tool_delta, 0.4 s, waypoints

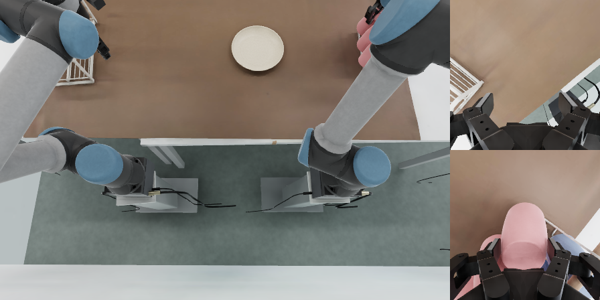R 591 828 768, 18 98 6, 81 -18 56, 61. L -382 650 491, 1 100 2, 74 1 -67, 85. Camera 973, 0 97 26, 100 0 0

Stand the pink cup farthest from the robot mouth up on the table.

R496516390502500500460 L604579514491550508444
